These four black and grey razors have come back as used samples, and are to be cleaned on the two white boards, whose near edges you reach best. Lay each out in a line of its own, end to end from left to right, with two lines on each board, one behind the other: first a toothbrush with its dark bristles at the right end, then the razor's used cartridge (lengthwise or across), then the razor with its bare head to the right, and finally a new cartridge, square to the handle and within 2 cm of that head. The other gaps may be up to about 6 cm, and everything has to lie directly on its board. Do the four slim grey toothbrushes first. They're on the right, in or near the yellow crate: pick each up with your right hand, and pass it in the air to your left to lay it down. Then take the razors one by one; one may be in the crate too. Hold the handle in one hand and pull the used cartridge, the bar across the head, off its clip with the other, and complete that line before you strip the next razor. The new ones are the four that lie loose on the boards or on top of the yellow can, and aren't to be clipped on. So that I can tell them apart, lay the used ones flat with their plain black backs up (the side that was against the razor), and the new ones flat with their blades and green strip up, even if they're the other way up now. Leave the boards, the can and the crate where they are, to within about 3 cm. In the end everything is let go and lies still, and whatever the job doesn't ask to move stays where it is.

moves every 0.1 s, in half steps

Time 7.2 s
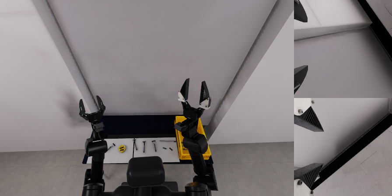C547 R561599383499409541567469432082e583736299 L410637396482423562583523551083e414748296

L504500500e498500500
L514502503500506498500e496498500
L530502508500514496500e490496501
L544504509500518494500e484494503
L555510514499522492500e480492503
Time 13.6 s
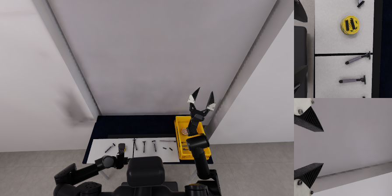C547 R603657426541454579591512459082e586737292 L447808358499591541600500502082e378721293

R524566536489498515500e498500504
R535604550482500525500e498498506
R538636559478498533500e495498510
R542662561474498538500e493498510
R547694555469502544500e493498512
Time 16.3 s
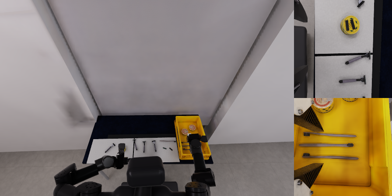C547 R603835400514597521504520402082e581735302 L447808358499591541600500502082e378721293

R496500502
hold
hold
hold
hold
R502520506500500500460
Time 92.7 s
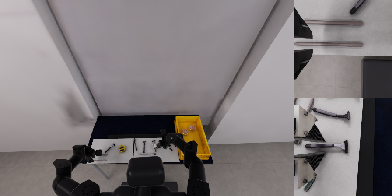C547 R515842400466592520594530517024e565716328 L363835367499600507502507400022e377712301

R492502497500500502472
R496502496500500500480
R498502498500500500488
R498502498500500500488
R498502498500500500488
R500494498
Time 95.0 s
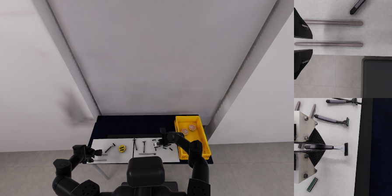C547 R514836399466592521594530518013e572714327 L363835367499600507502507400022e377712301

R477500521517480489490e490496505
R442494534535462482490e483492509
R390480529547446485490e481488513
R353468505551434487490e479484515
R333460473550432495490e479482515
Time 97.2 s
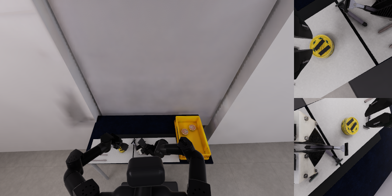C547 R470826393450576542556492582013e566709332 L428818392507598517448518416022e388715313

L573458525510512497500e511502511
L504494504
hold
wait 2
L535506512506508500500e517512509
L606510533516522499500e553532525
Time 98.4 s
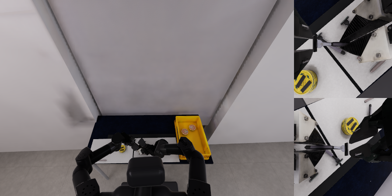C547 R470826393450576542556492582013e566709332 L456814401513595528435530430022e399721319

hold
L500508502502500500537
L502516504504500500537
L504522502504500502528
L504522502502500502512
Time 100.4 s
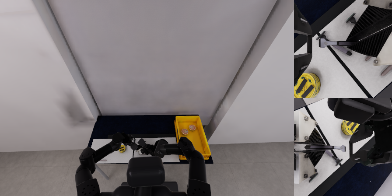C547 R469826393450576542556492582013e566709332 L452821406512594531435531431038e403723320

L489496513
L491496513
L496496508
L502496504
L504496502
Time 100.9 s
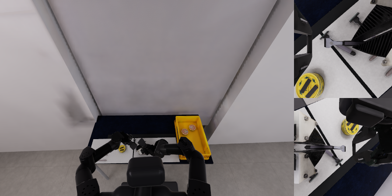C547 R469826393450576542556492582013e566709332 L451820408512594531435531431038e403722321

L504496502
L502496502
L502496502
L502498502
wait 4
R516504499492514501490
R534506496486528505490
R543508493484534505490
R547512491482534505490
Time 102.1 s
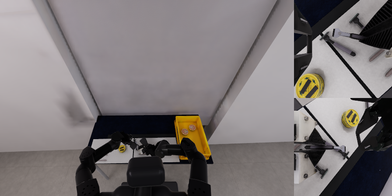C547 R475826393455578544569499572013e569710331 L451820408513594531435532431038e404722321

R543510491480532507490
R545510493482534505490
R546510495482534505490
R543510491482534507490
R547508493482534505490
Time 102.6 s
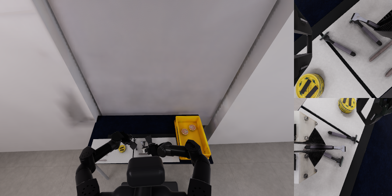C547 R486828391465584542589515544013e575712327 L451820408513594531435532431038e404722321

R545510493482534505490
R544508495484534505490
R545508493484534505490
R545510491486536505490
R544510495488538505490
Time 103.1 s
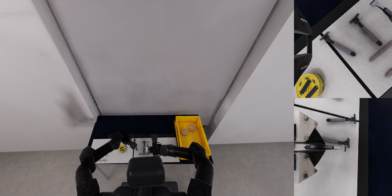C547 R497829391475588540597523511013e580715324 L451820408513594531435532431038e404722321

R543512489490538505490
R543512489490536503490
R543512487490536503490
R543510491490538505490
R541512489490538505490
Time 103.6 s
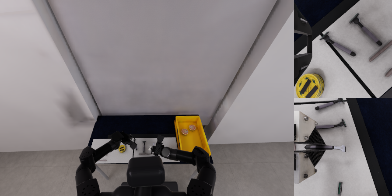C547 R508831390485591539594526476013e584719319 L451820408513594531435532431038e404722321

R543512487490538503490
R541512487490536503490
R541512489490536503490
R543510489492538503490
R541510489494538504490
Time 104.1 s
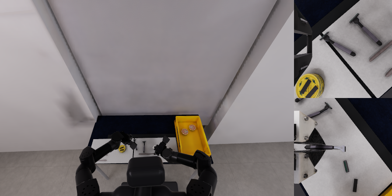C547 R519833389495593536579526445013e585723314 L451820408513594531435532431038e404722321

R541512487494538504490
R541512487496538504490
R539510488498538504490
R537512484500538502490
R537512486500538502490
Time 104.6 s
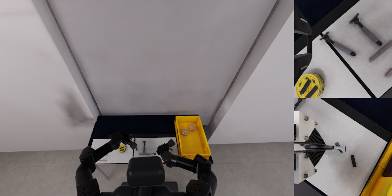C547 R531834387505593535554527420013e585727310 L451820408513594531435532431038e404722321

R531512484500536504490
R533510488500538504490
R533512486498538502490
R517510489498522502490
R513508491500518502490
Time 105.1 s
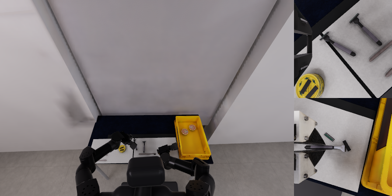C547 R539836386513594532529528408013e582731307 L451820408513594531435532431038e404722321

R522506493500524502490
R522508493500524502490
R510506495500514500490
R506506494500510500490
R508504497500512502490
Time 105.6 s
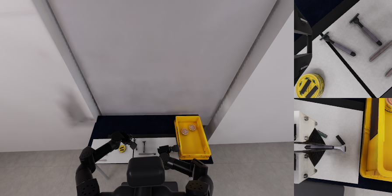C547 R543837385517594530514528405013e579733306 L451820408513594531435532431038e404722321

R512504497500512502490
R510502497500510500490
R508504497500510500490
R506504496500510500490
R508502497500510500490
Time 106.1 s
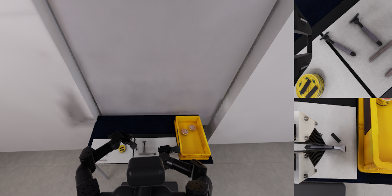C547 R546837384520594529505529404013e578734306 L451820408513594531435532431038e404722321

R504502498500506500490
hold
hold
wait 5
R500510500
R500520500500500502490
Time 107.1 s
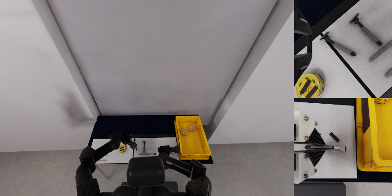C547 R547838385520594529503529404013e577735306 L451820408513594531435532431038e404722321

R498526496
R500528496500498504490
R498518496500498502514
R502506496500500500512
R502500500500500500509
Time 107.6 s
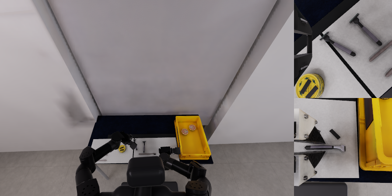C547 R546842384518594529503529404020e576736304 L451820408513594531435532431038e404722321

hold
hold
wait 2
R495468490
R487438481
R491454491
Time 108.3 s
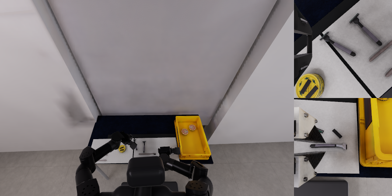C547 R544836381518594528503528404022e579735304 L451820408513594531435532431038e404722321

R500482504
R506498500
hold
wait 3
R500500504500498500500e500498502
R495500512500492498500e500496506
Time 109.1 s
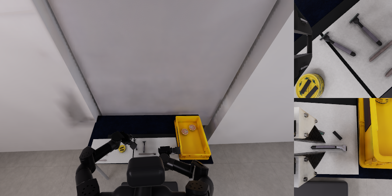C547 R544835382518594529505529404022e580734305 L451820408513594531435532431038e404722321

R489502521500484496500e497494512
R482502533500478496500e497490518
R475502541500472496500e495486522
R473500546500466494500e494482528
R473500548498462494500e494478530
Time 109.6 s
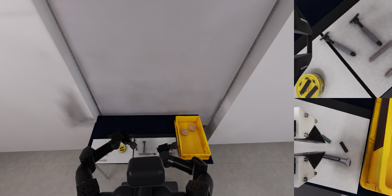C547 R539836389514594532530526408022e579730310 L451820408513594531435532431038e404722321

R473500550499460492500e492476534
R475500549497460492500e490472535
R475500541495456492500e492470536
R483496541495456492500e494468536
R492494534493458492500e494466536
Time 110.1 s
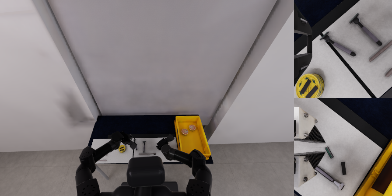C547 R533838397508595530565518426022e578724318 L451820408513594531435532431038e404722321

R498492528493460492500e494464534
R503490522493462492500e494464532
R511488517491466491500e492464530
R515484513490468493500e492466528
R517480511490472493500e494466526
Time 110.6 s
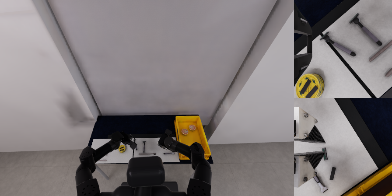C547 R535837399506597523586506450022e576716324 L451820408513594531435532431038e404722321

R522480507490476493500e495470522
R520480505492480496500e495474518
R516484503492484497500e497478514
R514488501494488498500e495484510
R508490504498494498500e498490506
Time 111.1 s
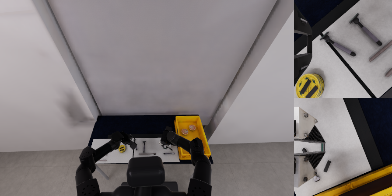C547 R540834398507598517593500463022e576710328 L451820408513594531435532431038e404722321

R498494502e500496502
hold
hold
R496500500
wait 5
L526506496498498494490e510506501
